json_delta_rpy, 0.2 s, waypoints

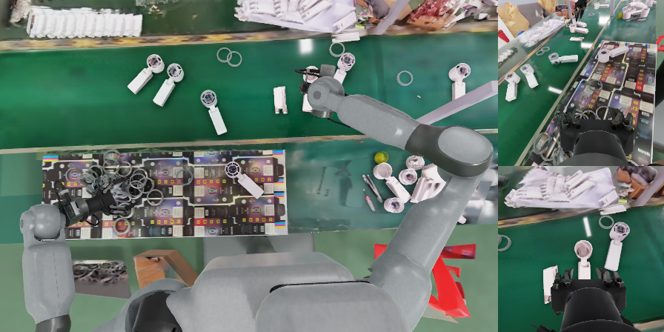R 613 -207 97, 41 -7 -91, -16 -99 0, 59. L 275 423 128, 33 -60 -73, -92 -38 -10, 81. Camera 199 36 1237, 13 0 -99, -5 -100 0

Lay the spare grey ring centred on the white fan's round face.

{"right": {"rotation": {"roll": 0.0, "pitch": -0.1, "yaw": 0.0}, "grip": 0.67}, "left": {"position": {"x": -1.9, "y": -4.4, "z": -10.8}, "rotation": {"roll": 1.4, "pitch": 0.8, "yaw": -5.8}}}
